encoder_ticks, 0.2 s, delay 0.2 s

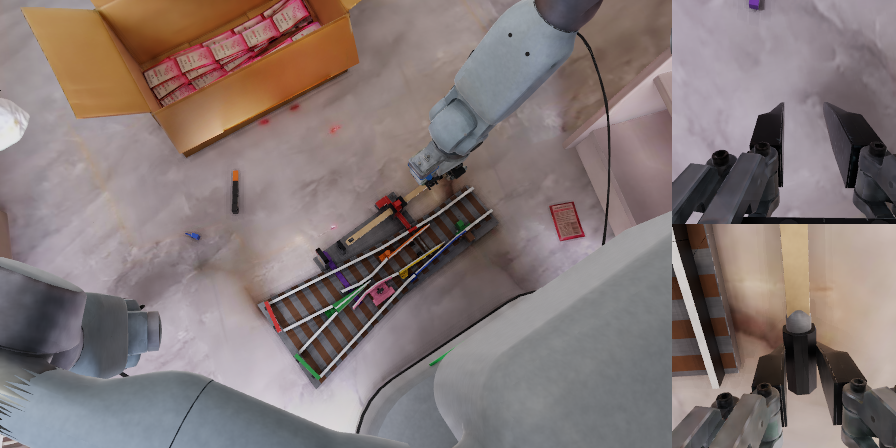R joints 21 77 -130 86 71 -27 -3, 344 -215 51, 0 -15 -99, 100 5 0, 20. L joints -31 -54 152 -82 153 -12 3, 420 524 113, 28 25 -93, 86 -49 12, 25. Camera 151 199 1089, 21 -14 -97, -55 -84 0
2286,2929,569,3029,2861,1737,2017,20,1694,1437,3782,1116,3792,1914,2087,25

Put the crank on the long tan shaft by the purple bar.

2286,2929,569,3029,2861,1737,2017,0,1777,1418,3792,1190,3788,1846,2115,25
